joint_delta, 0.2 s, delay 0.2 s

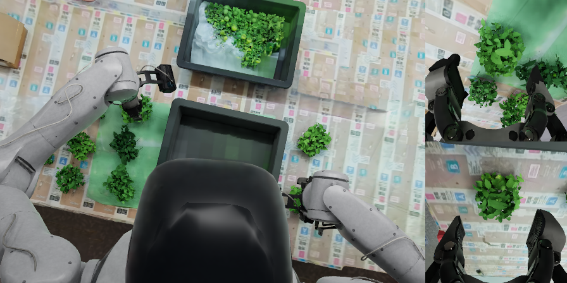R joints -81 -27 52 -134 -49 -32 86, 203 -239 90, 0 1 -100, 100 -3 0, 84. L joints 39 -51 -32 -88 36 -30 -84, 410 233 90, 0 0 -100, -93 -36 0, 80. Camera 136 -7 1276, 16 2 -99, 11 -99 0

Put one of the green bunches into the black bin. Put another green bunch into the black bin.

R485497494526465503466499 L511491512512524507524499
